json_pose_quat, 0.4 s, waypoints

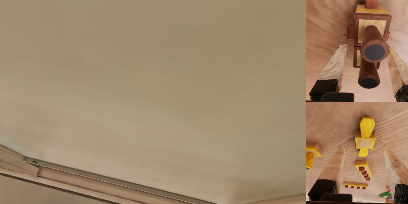R 9 -626 53, 22 26 -94, -77 63 0, 50. L -12 554 38, 1 -8 -100, -99 -12 0, 48. Camera 521 97 952, -45 -9 -89, -19 98 0
{"right": {"position": [0.009, -0.626, 0.053], "rotation": [0.157, -0.422, 0.890, 0.073], "gripper": 0.050}, "left": {"position": [-0.012, 0.554, 0.038], "rotation": [0.027, 0.747, -0.663, 0.034], "gripper": 0.048}}

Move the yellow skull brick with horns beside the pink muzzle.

{"right": {"position": [0.010, -0.624, 0.051], "gripper": 0.049}, "left": {"position": [-0.012, 0.552, 0.030], "rotation": [0.030, 0.746, -0.664, 0.036], "gripper": 0.008}}
